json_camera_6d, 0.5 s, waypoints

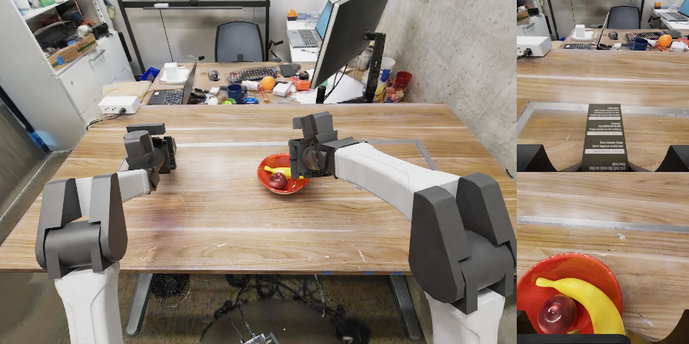R 133 5 747, -6 -4 100, 100 -8 6, 54. L -295 -42 848, -6 -43 90, 100 -5 4, 37. Camera 634, -2 -69 -73
{"right": {"position": [0.133, 0.005, 0.747], "rotation": [-0.078, -0.996, -0.042, 0.995, -0.080, 0.055], "gripper": 0.054}, "left": {"position": [-0.295, -0.042, 0.848], "rotation": [-0.032, -0.901, -0.432, 0.998, -0.053, 0.036], "gripper": 0.037}}

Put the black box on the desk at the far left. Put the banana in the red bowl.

{"right": {"position": [0.159, -0.007, 0.660], "rotation": [-0.085, -0.996, -0.040, 0.995, -0.087, 0.055], "gripper": 0.074}, "left": {"position": [-0.322, -0.033, 0.871], "rotation": [-0.044, -0.859, -0.509, 0.995, -0.085, 0.057], "gripper": 0.000}}
